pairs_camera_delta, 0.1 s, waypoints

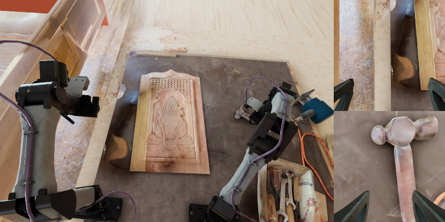R 437 40 955, -7 38 92, 72 -62 31, 53. L -292 -11 681, 1 10 99, 100 7 -2, 90. Camera 874, 3 -55 -83

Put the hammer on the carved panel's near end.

R: position x=-1 y=-17 z=+7 rotation rx=+2.5 ry=-2.6 rz=-4.1 grip=+1 | L: position x=+0 y=+0 z=+0
